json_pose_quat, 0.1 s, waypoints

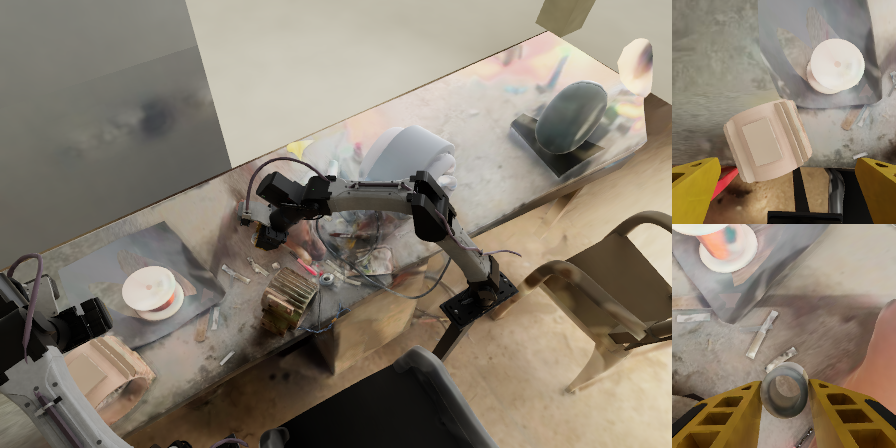R 398 42 137, 33 55 -77, 86 -51 0, 30. L 273 450 313, 47 2 -88, 2 -100 -1, 94. Camera -194 189 1037, 48 -31 -82, -52 -85 2
{"right": {"position": [0.398, 0.042, 0.137], "rotation": [0.167, -0.818, -0.464, -0.297], "gripper": 0.030}, "left": {"position": [0.273, 0.450, 0.313], "rotation": [0.008, -0.970, -0.009, -0.244], "gripper": 0.094}}

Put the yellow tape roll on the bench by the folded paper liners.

{"right": {"position": [0.388, 0.125, 0.088], "rotation": [0.226, -0.736, -0.555, -0.316], "gripper": 0.025}}
